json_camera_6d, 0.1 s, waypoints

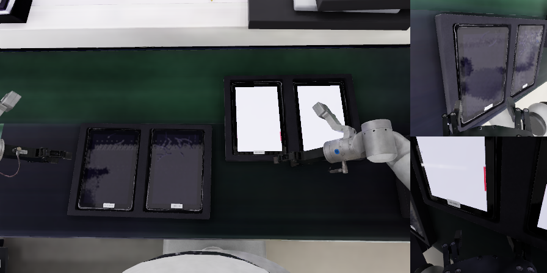R 243 74 818, -58 24 78, 81 17 55, 70. L -395 57 747, 62 18 77, 79 -19 -59, 70. Camera 855, -3 -31 -95
{"right": {"position": [0.243, 0.074, 0.818], "rotation": [-0.001, -0.955, 0.297, 0.814, 0.172, 0.554], "gripper": 0.070}, "left": {"position": [-0.395, 0.057, 0.747], "rotation": [-0.041, -0.965, 0.260, 0.787, -0.191, -0.587], "gripper": 0.070}}

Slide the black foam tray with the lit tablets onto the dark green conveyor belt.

{"right": {"position": [0.244, 0.041, 0.823], "rotation": [-0.021, -0.963, 0.269, 0.812, 0.141, 0.567], "gripper": 0.070}, "left": {"position": [-0.395, 0.057, 0.748], "rotation": [-0.043, -0.963, 0.264, 0.790, -0.195, -0.582], "gripper": 0.071}}
